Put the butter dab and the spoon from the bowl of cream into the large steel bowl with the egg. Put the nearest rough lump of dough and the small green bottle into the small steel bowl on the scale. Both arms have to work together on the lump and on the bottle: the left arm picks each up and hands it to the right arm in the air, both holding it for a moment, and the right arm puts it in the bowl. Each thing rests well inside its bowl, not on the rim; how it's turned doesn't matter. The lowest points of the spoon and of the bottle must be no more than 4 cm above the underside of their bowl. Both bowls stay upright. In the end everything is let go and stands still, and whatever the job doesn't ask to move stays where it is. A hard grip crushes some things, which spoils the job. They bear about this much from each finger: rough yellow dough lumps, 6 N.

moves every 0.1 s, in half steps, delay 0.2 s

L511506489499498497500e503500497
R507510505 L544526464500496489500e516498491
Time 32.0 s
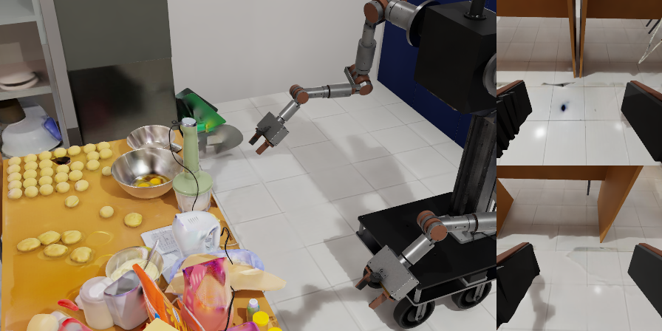C534 R507822757432568472463501593072e628775810 L589822548431568475466499594072e715775588 E500537

R507510505 L584540428500492478500e528494479
R506506502 L624548396501486470500e538492468
R506506502 L658546375500484466500e550486459
R504506501 L686534362502486462500e557480451
R502504501 L705516363506486462500e562474445
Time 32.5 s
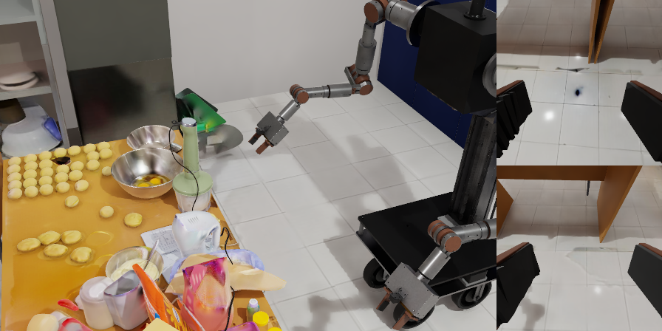C534 R507822758432568472463501593072e628775810 L609830529446578470458505591072e720773581 E500537

L714490368508486462500e564468441
L712460383511490466500e564462439
L698430403513494471500e565454437
L678406423515500478500e562448438
L653386443515508484500e557446441
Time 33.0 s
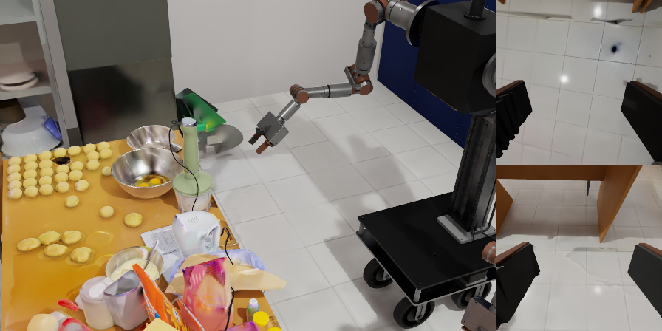C534 R507822758432568472463501593072e628775810 L663826494479594474452513587072e736765566 E500537

L627370461513514490500e551442445
L600362479512522496500e546440447
L579358496511528500500e538442451
L562362507508532501500e531444454
L545372515506534502500e525448458
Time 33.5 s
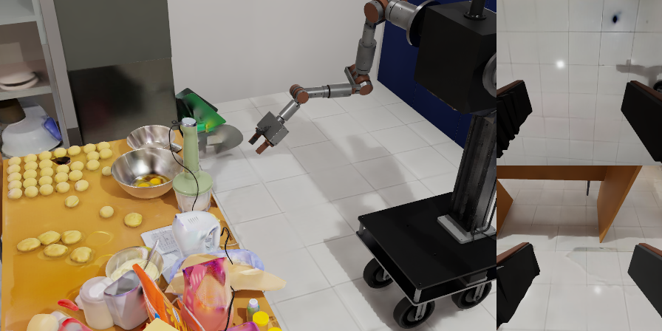C534 R507822758432568472463501593072e628775810 L698792484486598490466505594072e749750550 E500537

L536386523504534501500e520452465
L529406524502532501500e515460472
L522426521500528500500e511468478
L517448517500522500500e506478485
L513472511500512500500e505488493
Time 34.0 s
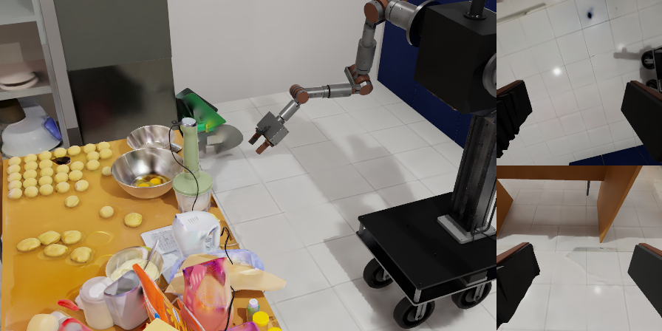C534 R507822757432568472463501593072e628775810 L707761489482598499498500600072e754737540 E500537

L509492505e504496500
L506502502
L506504502
L506504502
L506504502
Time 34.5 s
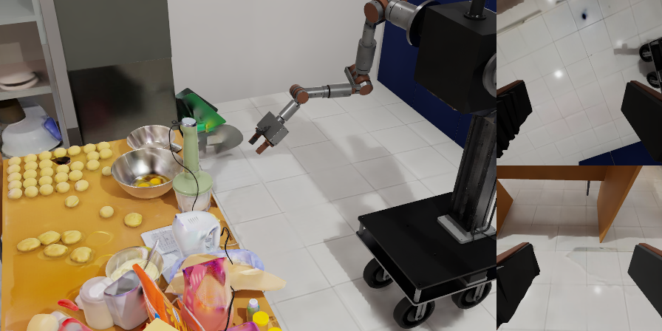C534 R507822757432568472463501593072e627775810 L709755491481598500505501600072e754735538 E500537

L506504502
L504502501
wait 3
R498490482498496499500e490500498
R495462429493484497500e466498489
R494422365484468496500e434494477
R503378315480452497500e404486465
R526340294481438499500e383474459
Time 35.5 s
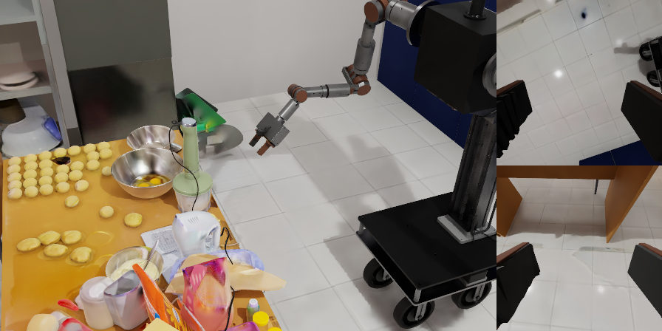C534 R508817747437569464455506589072e622774808 L709755491482598500506501600072e754735538 E500537

R557312295484424502500e371460457
R589300320488416508500e365444456
R613304361492414514500e372432459
R629324410498414516500e383426465
R625352454501420520500e398422471
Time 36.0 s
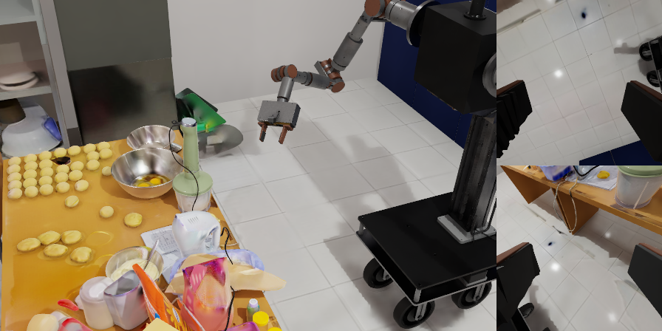C534 R526772695478561424409515538072e592764798 L709755491482598500506501600072e755735538 E500537

R606386487505434521500e418428479
R578422504505450515500e440442483
R542454508503470510500e465464491
R514482503500492504500e488486498
hold
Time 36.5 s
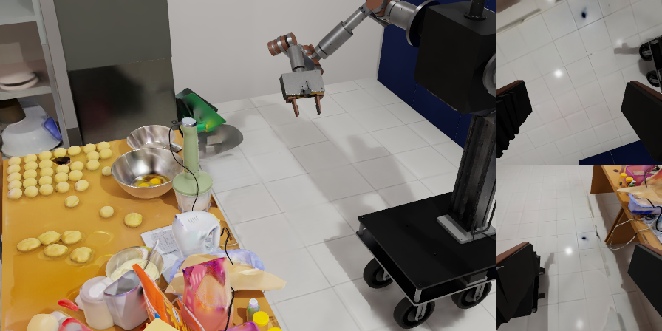C534 R555740687519563425403500476072e569748792 L710755491482598500505501600072e755735538 E500537

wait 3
B504497499
B509495498
B513493498
B516491498
B517490497
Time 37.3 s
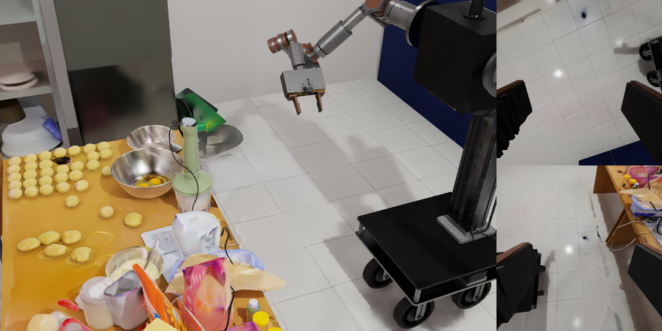C534 R555739687520563425403499474072e567746792 L709755491482598500505501600072e754735538 E500537

B517490497
B517490497
B517490497
B517490498
B517490498
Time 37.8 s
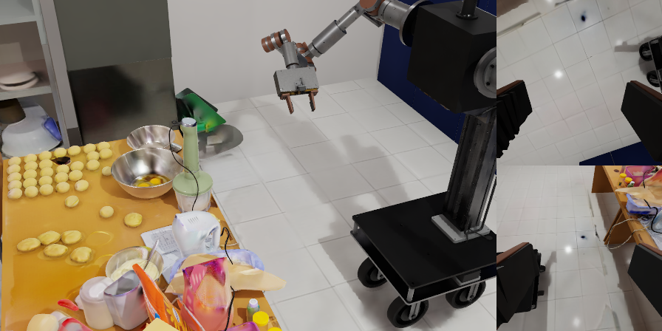C534 R549739689519563425403499475072e561746793 L701755492482598500506501600072e747735538 E500537

B517490497
B516490497
B516490497
B516491497
B517491498
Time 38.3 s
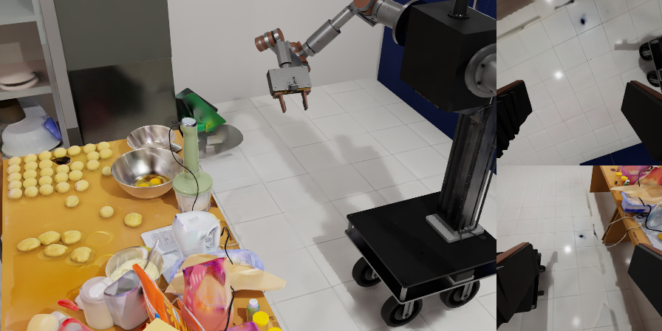C534 R543739691519563425403499475072e556746795 L694755493482598501507501600072e740735539 E500537

B517491498
B517490497
B517490497
B517490497
B517490497
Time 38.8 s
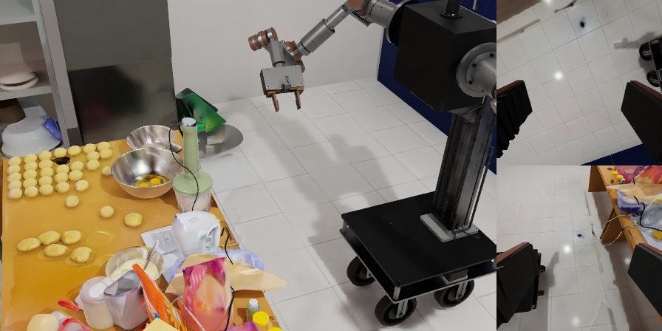C534 R536739693518563425403499476072e550746797 L687755494482598501507501600072e733735540 E500537

B517490497
B517490498
B517490498
B517490498
B517490497
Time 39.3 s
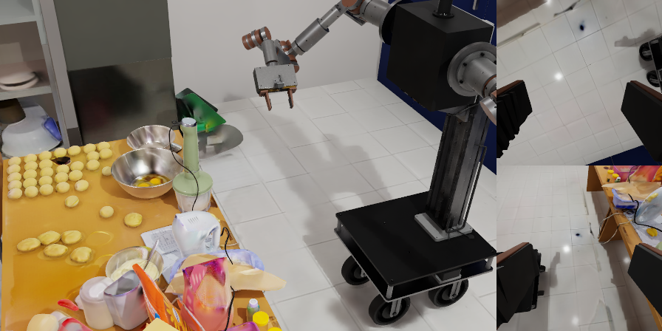C534 R530739695518563425403499476072e544746799 L679755495482598501508501600072e725735541 E500537

B517490497
B517490497
B517490497
B517491497
B517491498
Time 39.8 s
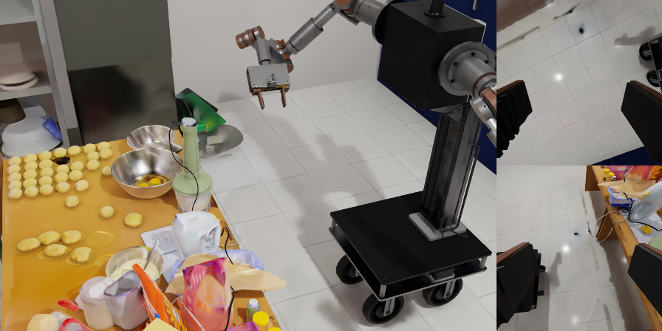C534 R524739697517563425403499477072e539746801 L671755496482598501509501600072e718735541 E500537

B517491498
B517490498
B517490497
B517490497
B517490497
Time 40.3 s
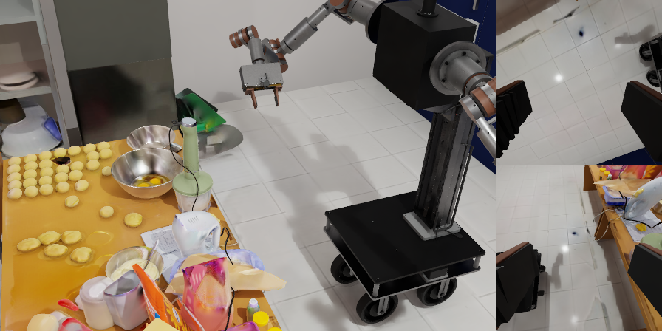C534 R518739698517563425403499477072e533746802 L665755497482598501509501600072e712735542 E500537

B517490497
B517490497
B517490498
B517490498
B517490497
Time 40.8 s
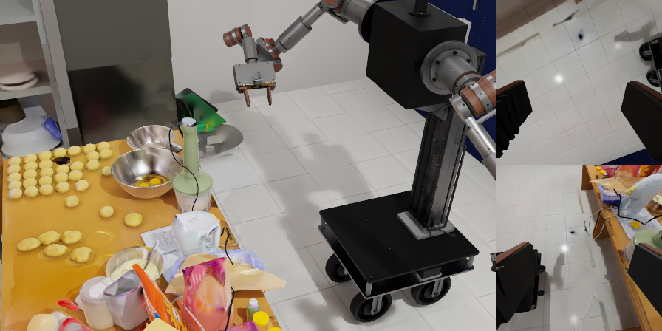C534 R511739701516563424402499478072e527746805 L656755498482598501510501600072e703735543 E500537

B517490497
B517491497
B516491497
B516491498
B516490498
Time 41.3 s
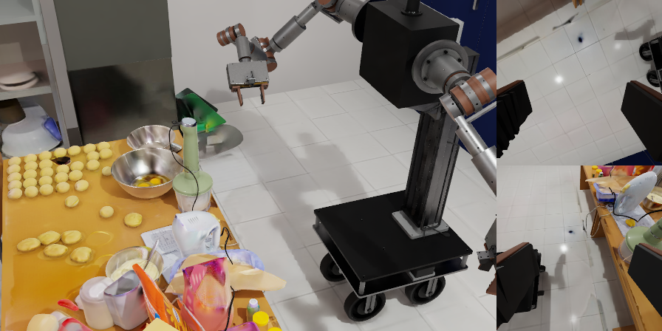C534 R505739703516563424402499479072e522746806 L649755500482598501510501599072e697735544 E500537

B517490498
B517490497
B517490497
B517490497
B517490497
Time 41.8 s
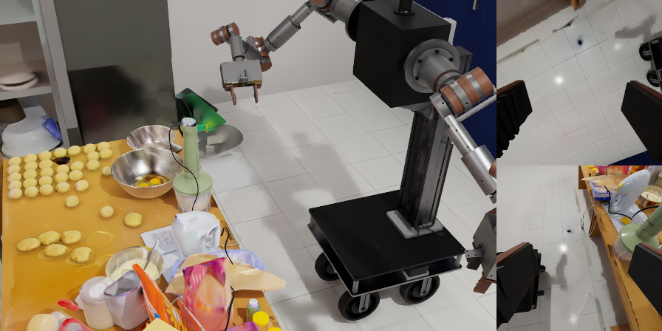C534 R499739705515563424402499479072e516746809 L641755501482598501511501599072e689735545 E500537

B517490497
B517490498
B517490498
B517491498
B517491497
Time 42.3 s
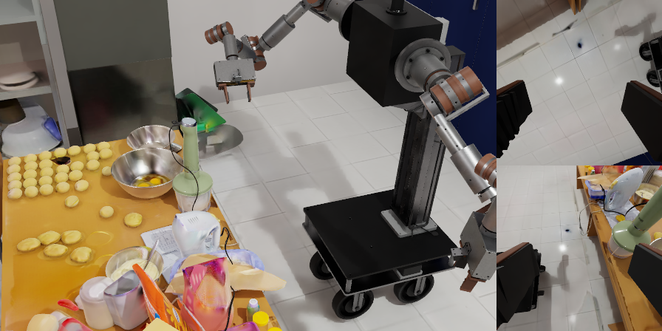C534 R492739707515563424402499480072e510746811 L634755502482598501512501599072e682735546 E500537

B517491497
B517490497
B517490497
B517490497
B517490497
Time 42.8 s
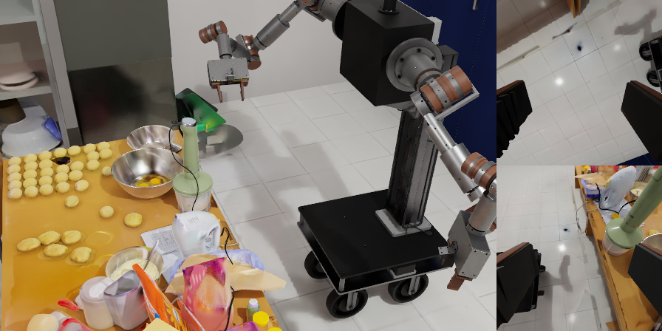C534 R486739709514563424402499481072e505746813 L626755503482598502512501599072e675735547 E500537

B517490498
B517490498
B517490498
B517490497
B517491497
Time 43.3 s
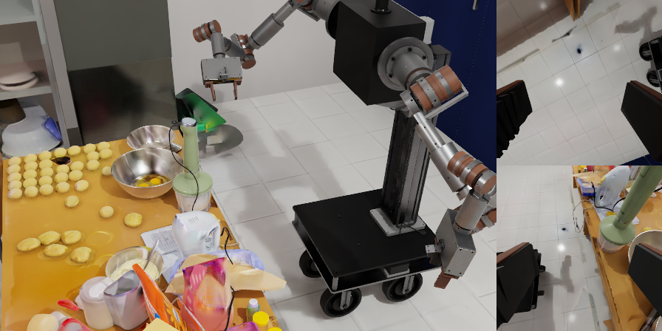C534 R480739712514563424402499481072e499746815 L619755505482598502513501599072e667735548 E500537

B517491497
B517491497
B517490498
B517490498
B517490497
